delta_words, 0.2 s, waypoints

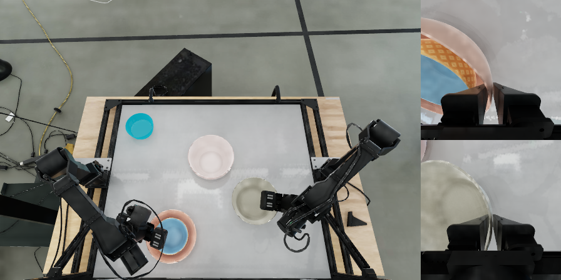R 229 916 173, -30 93 23, 94 32 -7, 4. L -219 939 91, 28 91 29, -92 17 35, 5. Camera 1008, -1 91 42, 100 1 0

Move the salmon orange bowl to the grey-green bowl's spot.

R right 13 down 22 near 23 ccw 4 tipleft 1 close 4 L right 0 close 5
